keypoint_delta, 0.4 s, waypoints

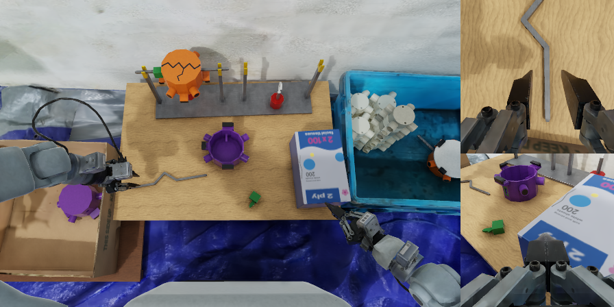R 248 877 114, -61 44 66, 73 0 68, 0. L -297 956 198, 41 91 7, 16 0 -99, 27. Camera 1184, -2 96 28, 100 2 0

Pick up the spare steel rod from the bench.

R500499500499500500499500500 L524552499501500506501499497
